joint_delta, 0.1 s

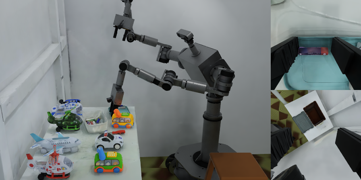R joints 59 54 -120 65 -132 146 -12, 416 -404 373, 31 3 -95, 65 -73 19, 72. L joints -46 100 -114 -18 27 102 -21, 632 148 20, 23 -3 -97, -13 -99 0, 58. Camera 1057 1743 766, -32 -88 -34, -94 34 0

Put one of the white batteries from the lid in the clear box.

L498497499502500501497507
